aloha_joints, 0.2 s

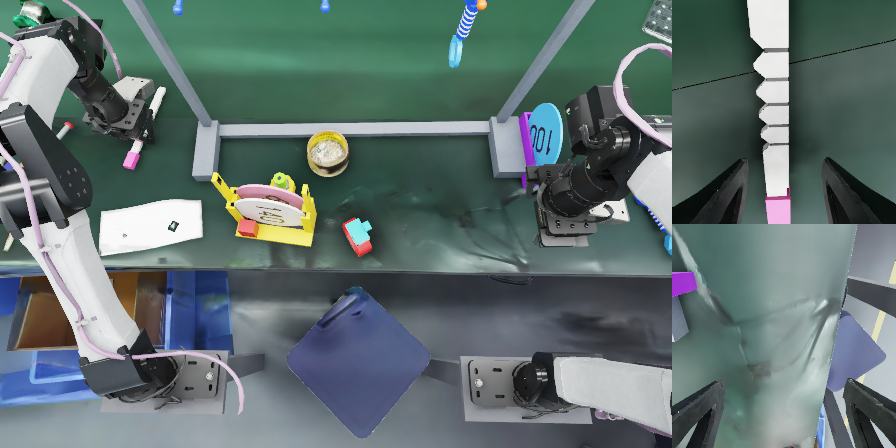R joints 0 87 65 -67 0 88, 258 -311 120, 1 -1 -100, -100 -3 -1, 75. L joints 15 144 123 -72 1 26, 456 430 21, -4 -3 -100, -20 -98 3, 47. Camera 55 3 715, 30 2 -95, 2 -100 -2
[0.258, 2.510, 2.148, -1.257, 0.014, 0.462, 0.53, -0.002, 1.519, 1.129, -1.174, 0.006, 1.541, 0.84]

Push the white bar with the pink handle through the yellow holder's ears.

[0.261, 2.495, 2.121, -1.204, 0.013, 0.465, 0.54, -0.002, 1.519, 1.129, -1.174, 0.006, 1.541, 0.84]
